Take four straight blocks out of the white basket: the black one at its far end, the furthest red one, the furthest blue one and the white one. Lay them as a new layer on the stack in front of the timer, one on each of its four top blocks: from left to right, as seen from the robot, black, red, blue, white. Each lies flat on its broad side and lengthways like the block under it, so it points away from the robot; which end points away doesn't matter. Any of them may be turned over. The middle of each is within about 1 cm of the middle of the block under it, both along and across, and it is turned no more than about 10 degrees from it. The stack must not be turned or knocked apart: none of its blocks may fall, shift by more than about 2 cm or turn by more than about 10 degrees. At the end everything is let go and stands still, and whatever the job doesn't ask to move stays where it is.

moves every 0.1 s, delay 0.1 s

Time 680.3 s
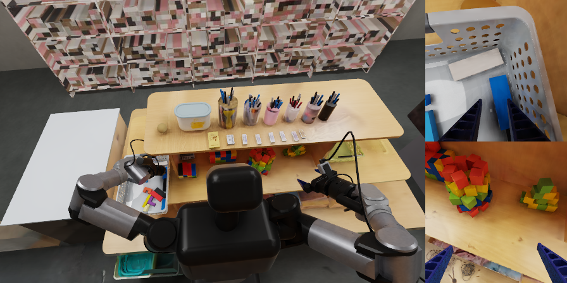C555 R605739367463560571589500546104e608654268 L424781396518586548598487487034e392675318

L499502499
hold
hold
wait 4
L500504500500502499500
L500508500
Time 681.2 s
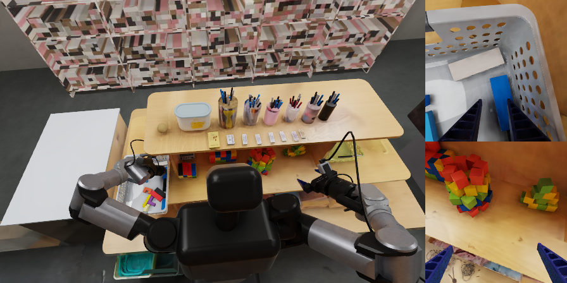C555 R605739367463560571589500546104e608654268 L424782396518586548598486487034e392676319

L498509498
L500508496
L498506496
L496506494
L491506494498500502500
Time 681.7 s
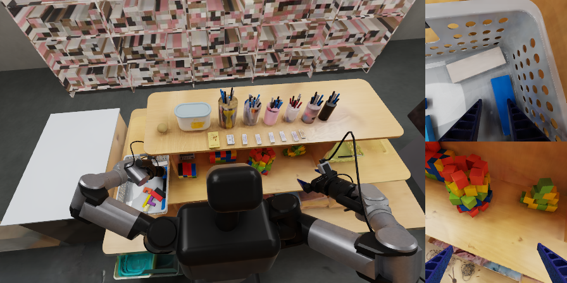C555 R605739367463560571589500546104e608654268 L424784396520585549598486485033e392677319

L487505494497500504500
L484505494497500505500
L483506494497499505500
L483506494496499504500
L483506493496500505500
